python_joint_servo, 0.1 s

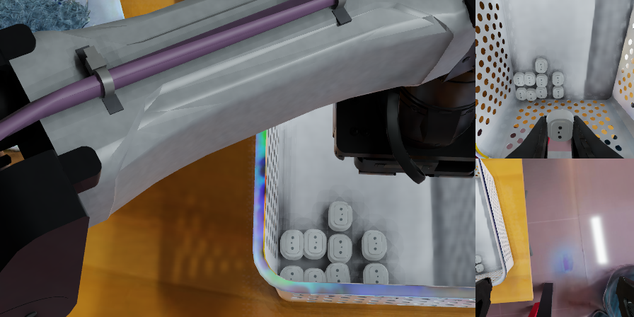R joints -12 75 90 -79 -6 -12, 273 -270 300, 45 1 -89, 2 -100 0, 90. L joints -45 116 104 -78 0 -59, 275 -43 142, -1 1 -100, 25 -97 -1, 16. Camera 25 -6 770, 33 10 -94, 29 -96 0
right.servo_j([-0.218, 1.303, 1.566, -1.384, -0.107, -0.214])
right.gripper.move(0.090)
left.servo_j([-0.783, 2.024, 1.817, -1.369, -0.001, -1.034])
left.gripper.move(0.016)

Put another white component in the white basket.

left.servo_j([-0.774, 2.045, 1.711, -1.208, -0.001, -1.025])
left.gripper.move(0.009)
